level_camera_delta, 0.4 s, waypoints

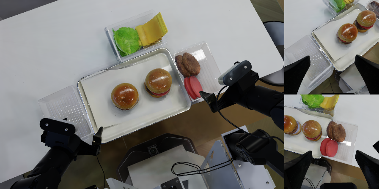R 215 577 133, -34 82 45, 80 0 60, 99. L -172 579 8, 15 82 55, 97 -1 -24, 99. Camera 756, 0 98 17, 100 0 0

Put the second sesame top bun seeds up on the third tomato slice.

R500500500500500500501 L497500500500499501501
